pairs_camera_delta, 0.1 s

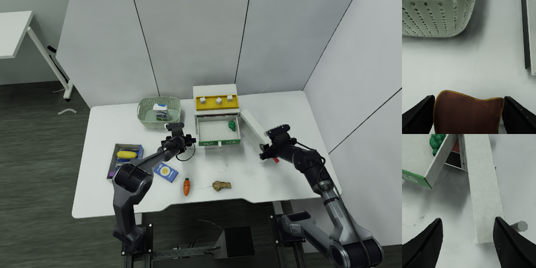R 259 39 896, -27 -17 95, 90 -38 19, 48. L -102 28 1098, -3 -8 100, 100 -8 3, 63. Camera 1038, -2 -48 -88

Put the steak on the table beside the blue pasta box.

R: grip=+1 | L: position x=+3 y=+3 z=+22 rotation rx=+0.2 ry=-0.1 rz=-0.4 grip=-41
